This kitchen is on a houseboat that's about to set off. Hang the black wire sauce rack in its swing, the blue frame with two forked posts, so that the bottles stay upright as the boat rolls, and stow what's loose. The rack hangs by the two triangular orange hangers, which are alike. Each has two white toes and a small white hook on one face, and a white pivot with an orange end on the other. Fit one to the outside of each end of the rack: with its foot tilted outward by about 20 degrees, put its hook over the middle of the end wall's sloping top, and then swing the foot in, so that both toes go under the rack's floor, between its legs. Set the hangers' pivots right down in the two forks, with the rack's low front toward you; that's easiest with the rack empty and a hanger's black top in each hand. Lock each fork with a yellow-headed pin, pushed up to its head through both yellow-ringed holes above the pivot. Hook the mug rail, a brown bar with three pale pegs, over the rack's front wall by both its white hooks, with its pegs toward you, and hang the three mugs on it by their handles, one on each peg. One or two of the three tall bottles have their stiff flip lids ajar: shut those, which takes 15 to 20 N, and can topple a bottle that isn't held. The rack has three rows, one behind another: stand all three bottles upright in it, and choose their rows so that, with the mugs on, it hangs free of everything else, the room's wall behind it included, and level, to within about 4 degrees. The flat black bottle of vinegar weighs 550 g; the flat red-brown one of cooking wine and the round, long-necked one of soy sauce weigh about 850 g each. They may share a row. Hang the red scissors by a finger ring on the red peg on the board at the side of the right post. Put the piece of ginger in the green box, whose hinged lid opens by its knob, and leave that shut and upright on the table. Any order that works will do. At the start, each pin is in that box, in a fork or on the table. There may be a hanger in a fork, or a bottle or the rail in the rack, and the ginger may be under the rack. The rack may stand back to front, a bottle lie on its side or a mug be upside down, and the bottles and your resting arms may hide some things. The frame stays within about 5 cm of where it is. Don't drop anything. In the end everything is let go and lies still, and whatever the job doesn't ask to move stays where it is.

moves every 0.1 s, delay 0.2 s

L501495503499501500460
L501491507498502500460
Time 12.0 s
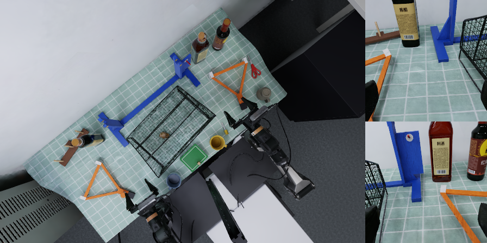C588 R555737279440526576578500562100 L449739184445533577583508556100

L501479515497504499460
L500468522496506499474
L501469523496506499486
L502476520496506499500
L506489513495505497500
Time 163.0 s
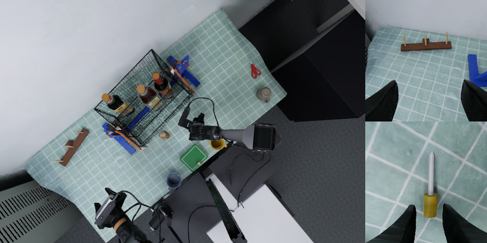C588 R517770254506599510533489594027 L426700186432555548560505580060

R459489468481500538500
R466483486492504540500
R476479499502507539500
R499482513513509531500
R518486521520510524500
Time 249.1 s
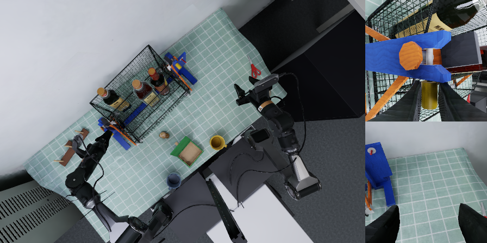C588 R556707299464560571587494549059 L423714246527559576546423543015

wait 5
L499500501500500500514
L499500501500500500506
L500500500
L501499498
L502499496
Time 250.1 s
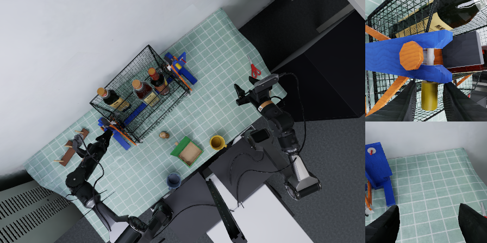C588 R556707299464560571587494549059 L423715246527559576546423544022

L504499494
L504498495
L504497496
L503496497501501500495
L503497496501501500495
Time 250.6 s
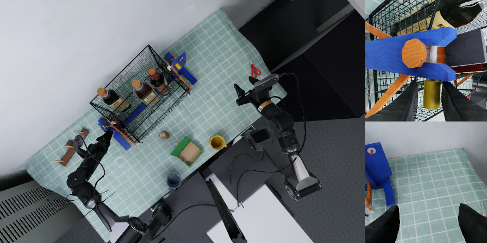C588 R556707299464560571587494550059 L423715246527559576545423544021

L503497496501501501490
L503497496500501501491
L502498497500501501492
L501499498500501500495
L501499498500500500495
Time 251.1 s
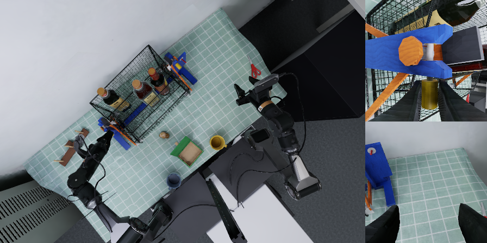C588 R556707299464560571587494550059 L424715246527559576545422544014

L500499498500500501505
hold
hold
hold
L498499500
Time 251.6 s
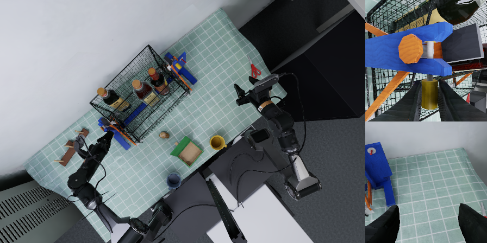C588 R556707299464560571587494549059 L424715245527559576546423544014

L498499501
L497499502
L495499503
L494498505501499501500
L493498506
L494499506
L494499506
L495499505
L495499505
L495499505
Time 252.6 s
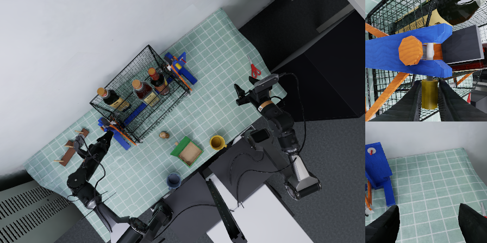C588 R556707299464560571587494549059 L424715245527559576547423543014

L495499505
L496499504
L497499503
L498499502
L498499501
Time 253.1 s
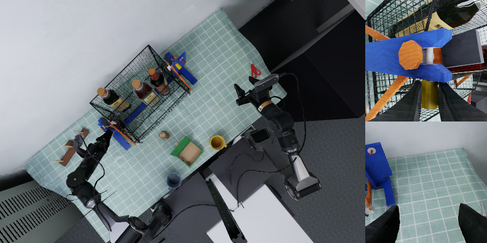C588 R556707299464560571587494549059 L423715246527559576547423543014

L499499501
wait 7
R494507489500494497460 L499499501500499500514
R487514478500488494460 L499499501500499500512
R481525466499481490460 L499499501500499500508
R479533458498478487473
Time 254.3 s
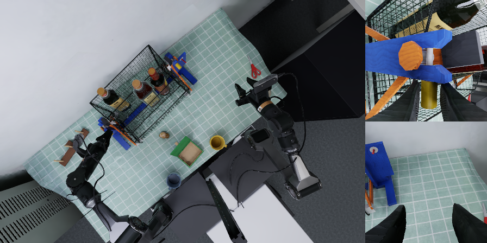C588 R555708298462561570585492553037 L423715246527559576547423543022

R480535456498477486488 L497496497501498501500
R483534459498479486500 L496493493501497502500
R484533460499479486500 L492487485502495504500
R483533459499479485500 L489482476502493505500
R479538454499475483500 L491483464499491508533
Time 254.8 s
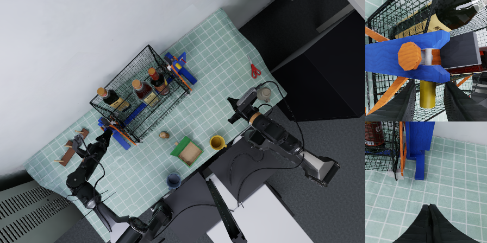C588 R545720278450569553558481579000 L422713245524558578547423543026

R476542450500473481500 L502487455495493510533
R474546445500469480500 L512498439486492519519
R473547442500468480500 L516507425479491528500
R472547441500467480500 L513509415476488535500
R470547439499465480500 L509508412476487538500
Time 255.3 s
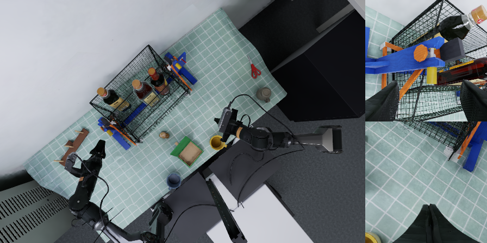C588 R535733259449580533520474594000 L420704231499561579554434552058

R469546437499464480500 L506503412478486540500
R468543437498464482500 L505499413480487541500
R467542437498464482500 L504498426484489536500
R468540437498464483500 L503498439486491530500
R474540447499469485500 L502503463490495517500
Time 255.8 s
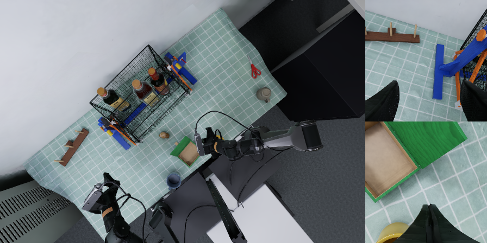C588 R524752235465593511466477591000 L424700198447562558564484575058

R480539457499475488500 L501508480492497507500
R490537475499486493500 L502511491494499501500
R496536488499493497500 L502514494494499498500
R504527493 L501514494494500498500
R510520493 L501513494494500498500
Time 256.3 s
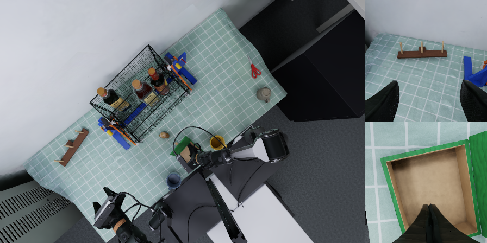C588 R516768219481598499433487573000 L426697188431551551560502580058

R515511490 L502512495495500498500
R516506488 L502509496496500498500
R518504486 L501506497
R519503486 L501502498
R519503489
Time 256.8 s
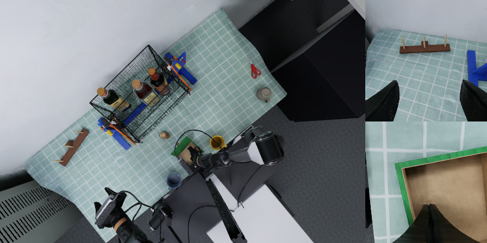C588 R518774214480598498432488572000 L426700187431554549561505579058

R517503492
R511500500
R507497505
R506485507
R505474508
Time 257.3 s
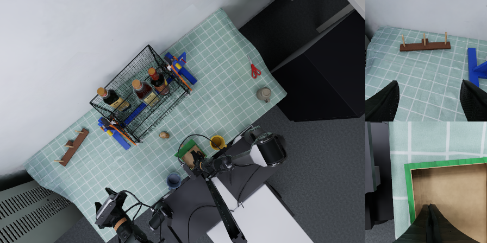C588 R521774210479598498432487572000 L426700187432555549561505579058

R504470506
R504471505
R505482504
R505491504
R505497504
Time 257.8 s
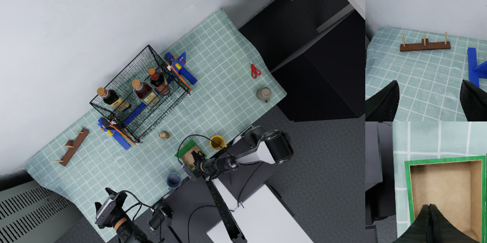C588 R521765210480598498431487571000 L426700187432555549561505579058

R505498503
R504498503
R504498503
R504498503
R502499502
